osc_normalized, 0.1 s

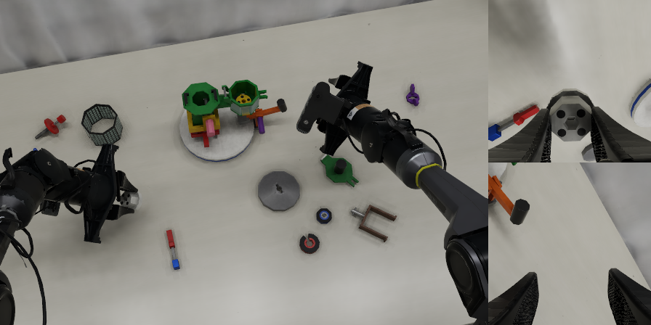R 485 -210 147, 75 15 -65, 63 -45 63, 50. L 361 170 88, 12 -44 -89, 93 -26 25, 30. Camera -6 9 986, 42 -5 -91, -13 -99 0

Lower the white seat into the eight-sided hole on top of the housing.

[-0.035, 0.100, 0.051, 0.019, -0.083, 0.110, -0.03, 0.019, -0.073, 0.076, -0.126, 0.040, 0.087, 1.00]
